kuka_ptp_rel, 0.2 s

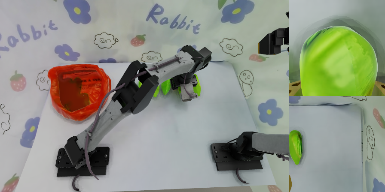R joints -13 77 97 -83 -5 -11, 277 -357 310, 46 -1 -89, -1 -100 1, 94. L joints -55 149 135 -67 1 119, 311 -129 19, 9 -13 -99, -10 99 -14, 55. Camera -51 93 640, 45 -4 -89, -4 -100 3

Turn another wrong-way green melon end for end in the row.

L: PTP_REL {A1 0.06, A2 -0.15, A3 -0.51, A4 0.29, A5 0.03, A6 0.06}
L: GRIP(54.6)
